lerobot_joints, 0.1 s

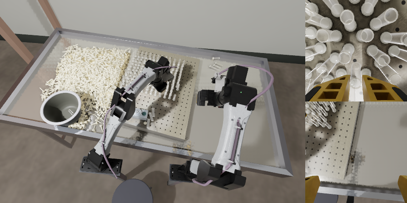R joints -12 77 98 -85 -5 -11, 272 -272 351, 45 0 -89, 1 -100 1, 94. L joints -29 146 139 -69 6 19, 473 -46 116, 17 -21 -96, -74 -67 1, 12. Camera -103 -25 958, 49 2 -87, 8 -100 2
{"right_j1.pos": -11.9, "right_j2.pos": 77.2, "right_j3.pos": 97.7, "right_j4.pos": -84.7, "right_j5.pos": -4.9, "right_j6.pos": -11.1, "right_grip.pos": 100, "left_j1.pos": -28.6, "left_j2.pos": 145.7, "left_j3.pos": 138.9, "left_j4.pos": -69.0, "left_j5.pos": 6.2, "left_j6.pos": 18.7, "left_grip.pos": 13}

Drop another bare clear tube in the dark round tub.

{"right_j1.pos": -11.9, "right_j2.pos": 77.2, "right_j3.pos": 97.7, "right_j4.pos": -84.7, "right_j5.pos": -4.9, "right_j6.pos": -11.1, "right_grip.pos": 100, "left_j1.pos": -28.1, "left_j2.pos": 135.8, "left_j3.pos": 136.0, "left_j4.pos": -69.8, "left_j5.pos": 6.4, "left_j6.pos": 19.0, "left_grip.pos": 8}
